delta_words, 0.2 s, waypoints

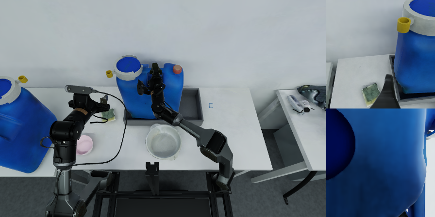R -29 613 580, -10 -2 99, 3 -100 -2, 54. L -254 568 387, 7 48 88, 99 4 -9, 67. Camera 996, 2 86 51, 100 -2 0

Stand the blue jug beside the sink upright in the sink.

R right 3 down 13 away 4 tipnear 1 cw 1 tipright 2 close 1 L right 0 close 1
